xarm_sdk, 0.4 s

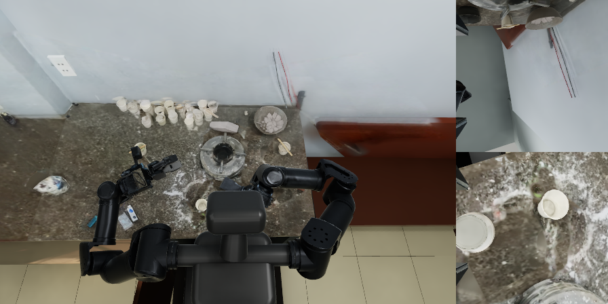R 234 -24 114, 12 32 -94, 91 -42 -3, 77. L 379 208 246, 42 -90 8, -18 1 98, 86. Camera -96 18 1245, 46 0 -89, 0 -100 0
right.set_servo_cartesian([233.8, -23.9, 114.3, -178.3, -20.0, 64.5])
right.set_gripper_position(616)
left.set_servo_cartesian([379.2, 207.9, 246.0, 85.2, -9.1, 25.8])
left.set_gripper_position(687)

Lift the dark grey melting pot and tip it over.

right.set_servo_cartesian([301.7, -100.9, 97.7, -180.0, -20.5, 44.8])
right.set_gripper_position(848)
left.set_servo_cartesian([379.1, 208.0, 246.1, 85.3, -9.1, 25.7])
left.set_gripper_position(685)
